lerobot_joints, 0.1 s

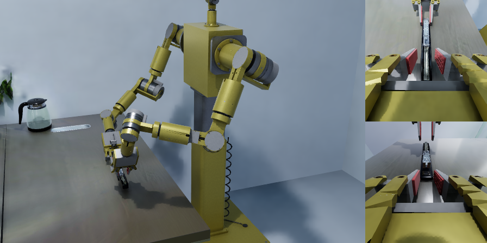R joints -66 91 -134 42 -79 48 -108, 477 34 17, 6 91 -40, 100 -6 0, 28. L joints -118 -76 118 -81 -64 84 67, 488 203 64, -5 -67 -74, -100 7 0, 36. Torso joints 233. Base. Camera 815 1781 872, -33 -88 -34, -94 35 0
{"right_j1.pos": -66.5, "right_j2.pos": 90.7, "right_j3.pos": -134.1, "right_j4.pos": 42.2, "right_j5.pos": -79.0, "right_j6.pos": 47.9, "right_j7.pos": -108.1, "right_grip.pos": 34, "left_j1.pos": -117.9, "left_j2.pos": -76.0, "left_j3.pos": 118.1, "left_j4.pos": -81.2, "left_j5.pos": -63.9, "left_j6.pos": 83.9, "left_j7.pos": 67.4, "left_grip.pos": 44, "t1.pos": 233.3, "forward.pos": 0.0, "left.pos": 0.0, "turn_left.pos": 0.0}

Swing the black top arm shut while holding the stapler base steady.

{"right_j1.pos": -66.5, "right_j2.pos": 90.7, "right_j3.pos": -134.1, "right_j4.pos": 42.2, "right_j5.pos": -79.0, "right_j6.pos": 47.9, "right_j7.pos": -108.1, "right_grip.pos": 20, "left_j1.pos": -117.4, "left_j2.pos": -75.2, "left_j3.pos": 115.3, "left_j4.pos": -78.5, "left_j5.pos": -67.8, "left_j6.pos": 83.8, "left_j7.pos": 72.6, "left_grip.pos": 50, "t1.pos": 233.3, "forward.pos": 0.0, "left.pos": 0.0, "turn_left.pos": 0.0}
